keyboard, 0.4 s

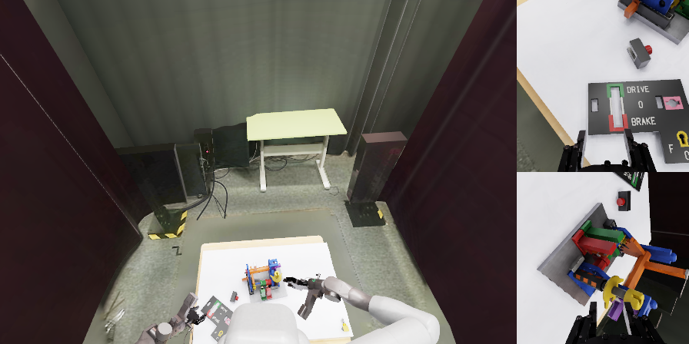R 108 1228 427, -69 64 33, -59 -77 26, 33. L -335 1311 320, 40 77 51, 81 -3 -59, 49. Camera 1386, -2 71 71, 100 3 0

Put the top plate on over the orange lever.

R> d1 f9 s1 k10 e7 j5 L> a2 f8 w2 j1
